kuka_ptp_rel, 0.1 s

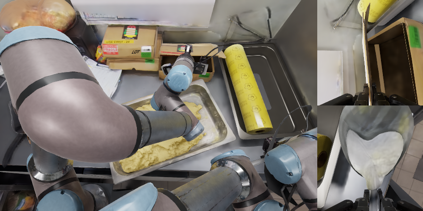R joints 25 -136 153 -108 -90 186, 191 -388 96, -1 1 -100, -94 -33 0, 16. L joints 37 -59 112 -193 -57 -114, 637 -93 165, 83 -17 -53, -52 12 -85, 7. Camera 81 2 769, 43 4 -90, 4 -100 -3

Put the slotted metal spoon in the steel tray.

R: PTP_REL {A1 0.30, A2 0.12, A3 -0.54, A4 0.13, A5 0.13, A6 0.98}
R: GRIP(0.2)
L: PTP_REL {A1 -0.22, A2 0.24, A3 0.47, A4 -0.59, A5 0.19, A6 -0.18}
L: GRIP(0.5)
